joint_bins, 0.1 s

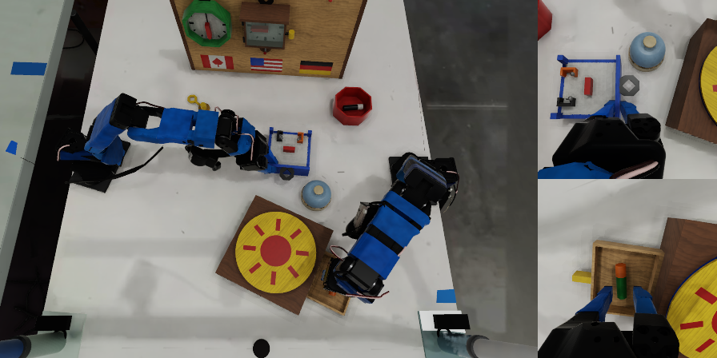R joints -51 39 -40 93 -66, -207 -154 43, 3 -1 -100, 23 97 -1, 21. L joints -13 44 -37 52 -89, -10 -34 37, 0 -51 -86, -100 3 -1, 6. Camera -258 -45 623, 37 2 -93, 7 -100 0

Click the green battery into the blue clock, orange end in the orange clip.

128 128 128 128 128 49 128 128 128 128 128 0
